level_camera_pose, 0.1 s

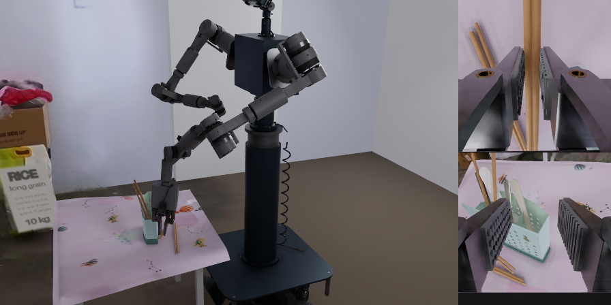R -256 696 1798, -68 55 -49, -53 10 84, 36. L -257 879 1531, -11 99 1, -99 -11 9, 11. Base. Head 0 60. Camera 967, 0 34 94, 100 0 0
R436674700432555451447510584036 L436720633489599501401489509011 B500500500 E500500

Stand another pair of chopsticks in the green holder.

R436674700432555451447510584038 L436713633481598496404482519000
